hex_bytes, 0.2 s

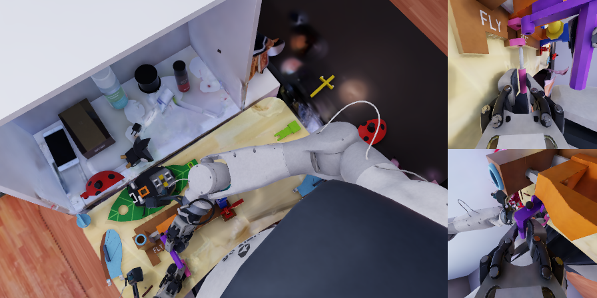R -145 1049 41, -47 57 -68, 52 80 31, 16. L -125 1134 -8, 39 42 82, 43 -87 23, 15. Camera 1150, 0 95 30, 100 0 0

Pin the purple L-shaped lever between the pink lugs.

7F67DB7FB800800800FFF800800800800800800FFF
